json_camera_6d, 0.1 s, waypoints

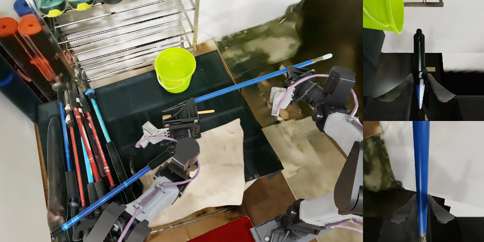R 341 -158 878, -51 -56 65, -11 -71 -70, 14. L 25 -50 820, -14 -89 43, 0 -43 -90, 20. Camera 886, 0 -42 -91
{"right": {"position": [0.341, -0.158, 0.878], "rotation": [-0.852, 0.428, -0.302, -0.109, -0.709, -0.697], "gripper": 0.014}, "left": {"position": [0.025, -0.050, 0.820], "rotation": [-0.990, 0.128, -0.058, -0.003, -0.432, -0.902], "gripper": 0.020}}

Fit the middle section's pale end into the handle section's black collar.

{"right": {"position": [0.341, -0.159, 0.878], "rotation": [-0.851, 0.440, -0.286, -0.127, -0.701, -0.702], "gripper": 0.000}, "left": {"position": [0.014, -0.050, 0.828], "rotation": [-0.989, 0.135, -0.065, -0.001, -0.441, -0.898], "gripper": 0.000}}
